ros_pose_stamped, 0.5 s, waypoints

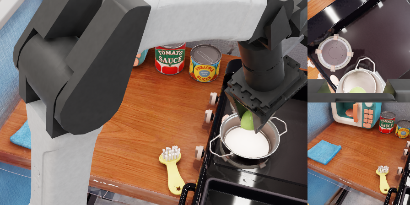R 306 -217 120, 27 -22 -94, -58 -82 2, 31. Camera -166 -204 659, 64 21 -74, 31 -95 0
pose: {position: {x: 0.3062, y: -0.2172, z: 0.1199}, orientation: {x: 0.938, y: -0.296, z: 0.167, w: 0.065}}
gripper: {position: 0.0305}

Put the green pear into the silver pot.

pose: {position: {x: 0.3018, y: -0.2166, z: 0.0899}, orientation: {x: 0.941, y: -0.295, z: 0.160, w: 0.051}}
gripper: {position: 0.0273}
